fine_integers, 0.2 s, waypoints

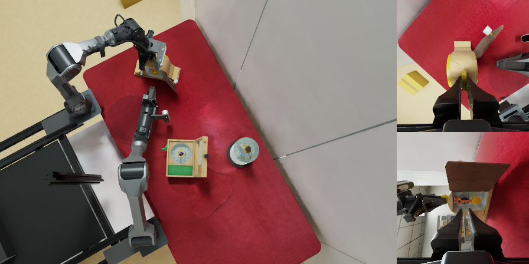R 297 217 105, 61 78 -13, -4 -13 -99, 9. L 357 321 171, 13 -10 -99, -64 -77 -1, 9. Camera 283 -223 1397, 8 14 -99, 88 -48 0
29748,21728,10546,-16481,5267,-5336,944,35736,32057,17112,28934,-10531,2476,910

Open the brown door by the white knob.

29828,21457,10146,-18510,-6444,-14761,916,35556,31914,17091,29035,-10385,2355,0
